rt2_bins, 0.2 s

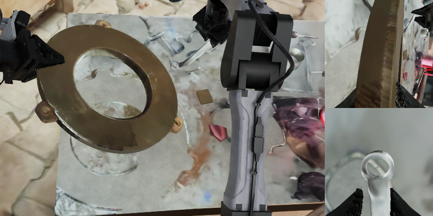R 545 -292 19, 21 -17 -96, -77 -64 -6, 29. L 377 98 116, 32 -77 -56, 1 -58 81, 31. Camera -119 2 719, 53 -16 -83, -9 -99 14

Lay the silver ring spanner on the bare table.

0 126 123 126 127 129 129 205 128 128 128 128 128 128 255
